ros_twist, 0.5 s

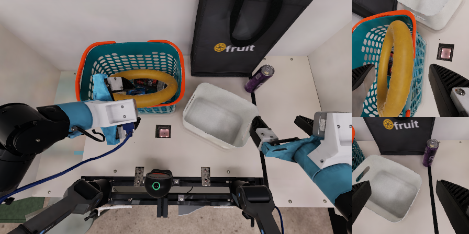R 206 -280 318, 76 3 -65, 4 -100 -1, 94. L 265 102 279, 46 -40 -79, -88 -12 -45, 77. Camera 110 -25 692, 27 1 -96, 1 -100 0

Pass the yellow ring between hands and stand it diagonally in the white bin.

right_twist: {linear: {x: 0.000, y: 0.000, z: 0.000}, angular: {x: 0.00, y: 0.00, z: 0.00}}
right_gripper: {position: 0.094}
left_twist: {linear: {x: 0.014, y: -0.011, z: -0.018}, angular: {x: 0.00, y: 0.00, z: 0.00}}
left_gripper: {position: 0.076}
